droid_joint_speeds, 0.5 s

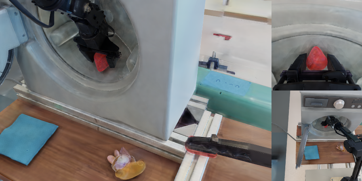R joints 10 29 7 6 28 -1, 427 83 130, 42 10 -90, -11 99 6, 40. Camera 54 -212 433, 66 38 -64, 48 -88 -3

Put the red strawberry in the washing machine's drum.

[0.00, 0.00, 0.00, 0.02, -0.01, -0.02, 0.00]
